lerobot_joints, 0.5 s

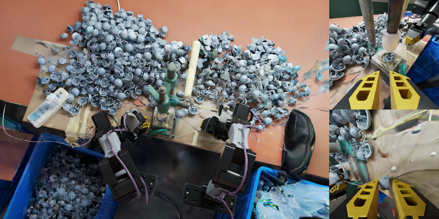R joints -6 95 45 -35 -39 5, 273 -87 31, 14 61 -78, -11 -77 -62, 23. L joints 40 72 20 -26 68 74, 226 149 83, 66 -66 -36, -70 -72 6, 15. Camera -111 -4 1378, 30 7 -95, 24 -97 0
{"right_j1.pos": -6.2, "right_j2.pos": 94.5, "right_j3.pos": 44.7, "right_j4.pos": -34.7, "right_j5.pos": -38.5, "right_j6.pos": 5.1, "right_grip.pos": 24, "left_j1.pos": 40.0, "left_j2.pos": 72.2, "left_j3.pos": 20.4, "left_j4.pos": -26.2, "left_j5.pos": 68.5, "left_j6.pos": 73.6, "left_grip.pos": 16}

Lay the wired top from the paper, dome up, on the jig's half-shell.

{"right_j1.pos": -6.2, "right_j2.pos": 94.5, "right_j3.pos": 44.7, "right_j4.pos": -34.7, "right_j5.pos": -38.5, "right_j6.pos": 5.1, "right_grip.pos": 19, "left_j1.pos": 45.7, "left_j2.pos": 70.6, "left_j3.pos": 21.1, "left_j4.pos": -36.7, "left_j5.pos": 67.1, "left_j6.pos": 85.0, "left_grip.pos": 16}
